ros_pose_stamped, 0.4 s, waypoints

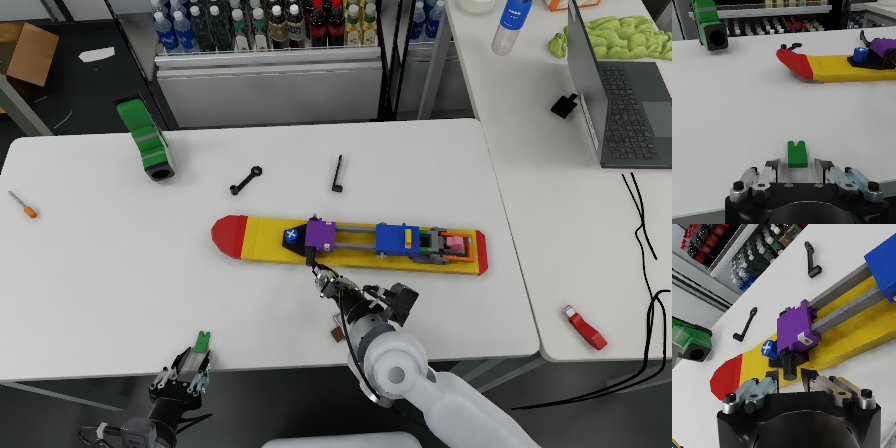R 513 62 66, 74 44 -50, -7 -70 -71, 25. L 362 298 10, 83 -14 -53, -17 -99 0, 38. Camera 168 37 896, 47 -1 -88, -3 -100 0
right_pose: {position: {x: 0.5134, y: 0.0619, z: 0.0664}, orientation: {x: -0.847, y: 0.185, z: -0.365, w: 0.339}}
right_gripper: {position: 0.0245}
left_pose: {position: {x: 0.3615, y: 0.2984, z: 0.0103}, orientation: {x: 0.873, y: -0.074, z: 0.481, w: 0.041}}
left_gripper: {position: 0.0384}

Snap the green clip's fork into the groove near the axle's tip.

right_pose: {position: {x: 0.5135, y: 0.0619, z: 0.0666}, orientation: {x: -0.847, y: 0.186, z: -0.365, w: 0.338}}
right_gripper: {position: 0.0234}
left_pose: {position: {x: 0.3616, y: 0.2980, z: 0.0097}, orientation: {x: 0.873, y: -0.074, z: 0.481, w: 0.041}}
left_gripper: {position: 0.0347}
